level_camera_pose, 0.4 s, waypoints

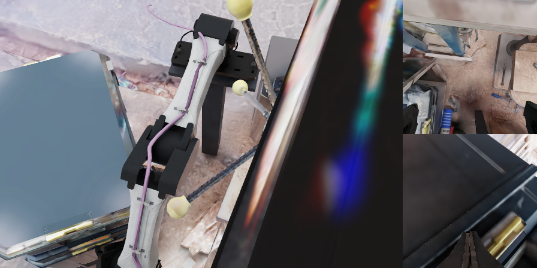R -240 846 131, -74 56 37, -67 -64 -38, 0. L 458 346 135, -10 88 -46, -97 2 25, 90. Camera 1128, 0 89 47, 100 0 0
R440712283426556537433436462000 L614586284490588454403502525090

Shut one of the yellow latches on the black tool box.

R435700291420540545441433454000
